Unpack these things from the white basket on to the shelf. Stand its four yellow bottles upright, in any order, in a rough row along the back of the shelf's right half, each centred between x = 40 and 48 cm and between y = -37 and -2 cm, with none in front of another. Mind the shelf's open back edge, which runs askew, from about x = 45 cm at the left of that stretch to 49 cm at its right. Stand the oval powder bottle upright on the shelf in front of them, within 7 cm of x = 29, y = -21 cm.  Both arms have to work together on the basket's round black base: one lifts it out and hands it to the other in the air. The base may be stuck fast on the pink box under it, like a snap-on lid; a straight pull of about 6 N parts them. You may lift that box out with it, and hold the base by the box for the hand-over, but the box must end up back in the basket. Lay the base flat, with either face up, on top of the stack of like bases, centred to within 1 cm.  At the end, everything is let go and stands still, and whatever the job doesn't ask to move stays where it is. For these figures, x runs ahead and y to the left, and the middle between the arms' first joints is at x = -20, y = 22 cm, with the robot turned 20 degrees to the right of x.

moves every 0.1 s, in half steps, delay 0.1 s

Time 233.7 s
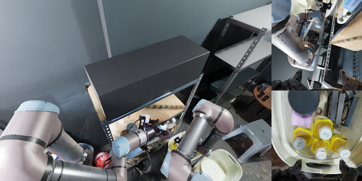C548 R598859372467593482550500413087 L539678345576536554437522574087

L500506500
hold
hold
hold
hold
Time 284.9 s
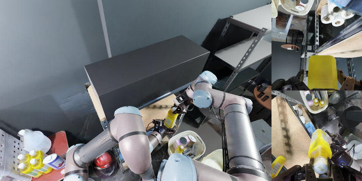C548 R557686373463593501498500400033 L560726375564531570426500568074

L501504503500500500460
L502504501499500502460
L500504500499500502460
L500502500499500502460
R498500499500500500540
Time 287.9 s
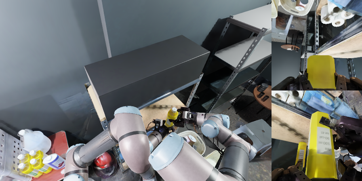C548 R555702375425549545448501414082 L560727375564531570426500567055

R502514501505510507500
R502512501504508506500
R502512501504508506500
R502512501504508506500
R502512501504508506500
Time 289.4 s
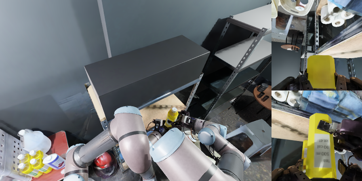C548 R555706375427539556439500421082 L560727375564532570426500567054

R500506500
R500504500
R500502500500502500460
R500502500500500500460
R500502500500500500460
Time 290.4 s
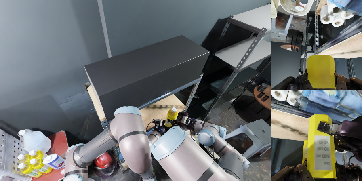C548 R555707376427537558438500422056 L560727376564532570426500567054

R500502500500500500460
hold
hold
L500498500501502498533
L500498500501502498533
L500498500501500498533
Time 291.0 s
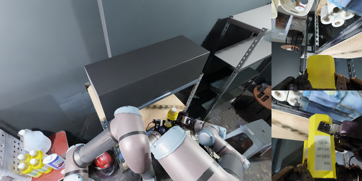C548 R555707376428537558438500422056 L560727375564532570426500568054

L500498500500500500533
L493500492500500500530
L484502483499500502513
L474502475
L470500470
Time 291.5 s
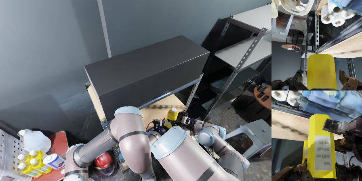C548 R555707376427537558438500422056 L559727375565531570427500568087

L467500467
L466500464
L466500464
L471502468
R495500511 L474502472
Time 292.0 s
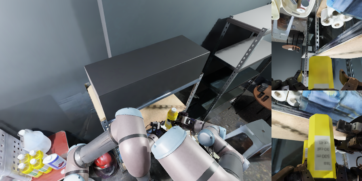C548 R555707376427537558438500422056 L555727370565531570427500568087

R491500523500504500490 L474502475
R488500534500506500490 L474500475
R485502541502508501490 L474500475
R482504542501510503490 L474500475
R481504544501510503490 L474500475
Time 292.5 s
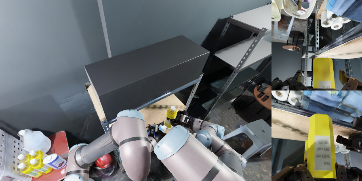C548 R554707379429538559436500423055 L551727366565531570427500568087

R480502546501510503490 L474500475
R483502541501508503490 L478500476
R481502540502508501490 L484500483
R481502540502508501490 L489500490
R480502542502508501490 L494500495
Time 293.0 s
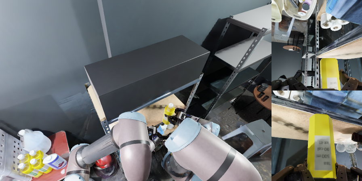C548 R552708386431537563432500426055 L548727362565531570427500568087

R479502543501508503490 L496500498
R480502546501508503490
R480502546501508503490
R480502546501508503490
R483502541502508501490
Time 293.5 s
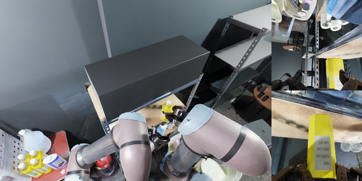C548 R549708393434536566429500429055 L547727362565531570427500568087

R483502541502506501490
R483502541502506501490
R482502542502506501490
R483502545502506501490
R483502545502506501490
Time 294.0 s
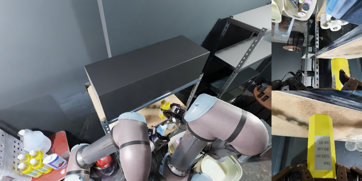C548 R547709399436535568427500432055 L547727362564531570427500568087

R482504547502506501490
R482504547502506501490
R483504541500506500490
R483502541500506500490
R483502541
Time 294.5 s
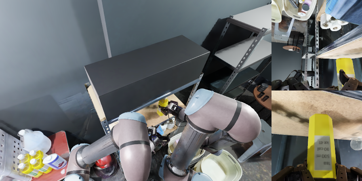C548 R544709406438535570425500434055 L547727362564531570427500568087

R482502542500506500490
R483502545
R482502547502506501490
R482502547
R482502547
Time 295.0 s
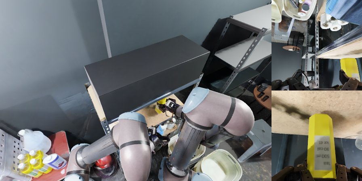C548 R542710412440535572423500436055 L547727362564531570427500568087

R483502541500504500490
R483502541
R483502541500504500490
R482502542
R483502545
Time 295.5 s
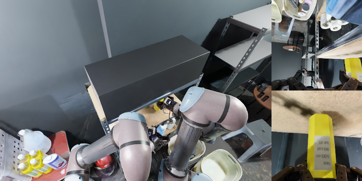C548 R539710419441535573422500438055 L547727362564531570427500568087

R483502545500504500490
R482502547
R482502547
R483502541500504500490
R483502541
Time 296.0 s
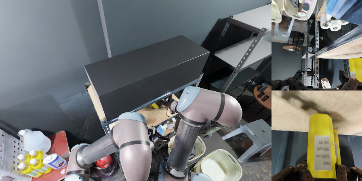C548 R537710426443535574421500439055 L547727362564531570427500568087

R483502541
R482502542
R481502544502504501490
R480502546
R480504546
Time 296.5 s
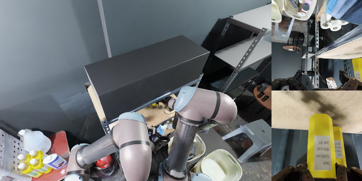C548 R534711432444535575420500440055 L547727362564531570427500568087

R480502546
R481502540
R479504539500502500490
R480506537
R478506536
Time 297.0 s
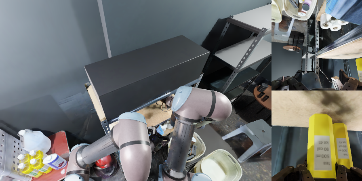C548 R531711438444534576419500441055 L547727362564531570427500568087

R479506534
R481506531
R482506529
R483504525
R484504524
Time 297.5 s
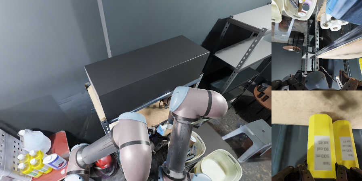C548 R528712443445534576419500441055 L547727362564531570427500568087

R486504520
R487504518
R490504517
R490504515
R491504514
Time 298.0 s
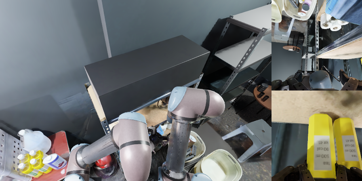C548 R526712446445534576419500441055 L547727362564531570427500568087

R492502512
R493502510
R494504508
R497504507
R497506505
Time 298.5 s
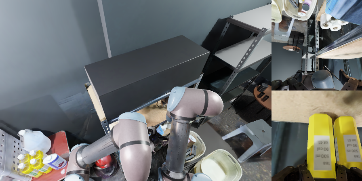C548 R525713448445534576419500441055 L547727362564531570427500568087

R497506505
R497508505
R496508505
R496506505
R496506505
